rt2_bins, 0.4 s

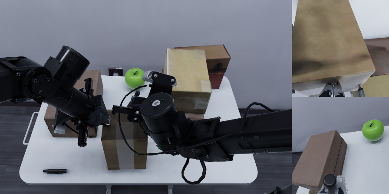R 268 5 227, 84 39 -37, 19 -86 -48, 9. L 228 78 191, 15 -51 -85, 99 1 17, 0. Camera -120 -4 698, 65 -3 -76, -2 -100 2

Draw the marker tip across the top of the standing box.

0 103 129 129 128 128 129 255 128 128 128 129 127 128 255
